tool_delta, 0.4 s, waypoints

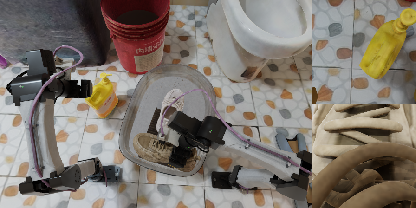R 75 723 132, -37 92 -14, 27 25 93, 79. L -300 600 339, -1 87 49, 100 1 -1, 94. Camera 922, 1 91 42, 100 -1 0

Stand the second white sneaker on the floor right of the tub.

R516512384471521507461 L500500500
